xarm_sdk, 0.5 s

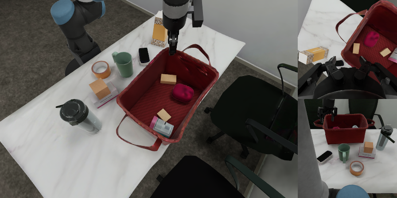R 539 168 218, -6 20 -98, 63 -76 -19, 82. Camera 770 -222 603, -31 33 -89, 74 67 -1
arm.set_servo_cartesian([538.7, 167.7, 218.4, -168.9, -4.3, 38.8])
arm.set_gripper_position(815)

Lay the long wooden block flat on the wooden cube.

arm.set_servo_cartesian([562.7, 134.5, 225.5, -166.1, -11.7, 32.3])
arm.set_gripper_position(816)
